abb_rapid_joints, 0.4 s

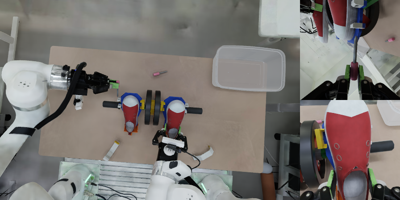R joints 50 -19 7 -147 -60 127 102, 367 -95 158, 73 -19 -66, -12 -98 15, 55. L joints -40 2 38 -124 -74 104 -106, 531 158 207, 3 -92 -39, 61 33 -72, 12. Camera 448 11 819, 5 0 -100, 8 -100 0
T_ROB_R: MoveAbsJ [50.3,-18.9,7.1,-146.9,-60.3,126.9,102.1], vmax, fine, tool0;
T_ROB_R: g_MoveTo 55.4;
T_ROB_L: MoveAbsJ [-39.9,2.1,37.9,-123.6,-74.3,103.8,-106.4], vmax, fine, tool0;
T_ROB_L: g_MoveTo 12.3;

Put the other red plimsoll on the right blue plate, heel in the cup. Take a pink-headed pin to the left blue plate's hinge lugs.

T_ROB_R: MoveAbsJ [49.1,-14.1,8.1,-146.4,-64.0,127.0,107.4], vmax, fine, tool0;
T_ROB_R: g_MoveTo 14.9;
T_ROB_L: g_MoveTo 0.0;
